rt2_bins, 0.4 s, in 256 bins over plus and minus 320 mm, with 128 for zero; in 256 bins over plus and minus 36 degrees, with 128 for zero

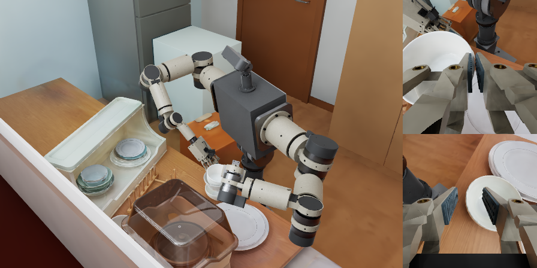R 243 49 95, -36 62 -70, 80 59 11, 35. L 294 221 224, -39 -60 -70, -73 66 -16, 5. Base. Head -8 56. Camera 999 1241 1271, -40 -72 -56, -87 49 0

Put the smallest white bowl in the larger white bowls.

0 125 130 124 130 125 134 136 128 128 128 128 128 128 255 128 128 128 128 128
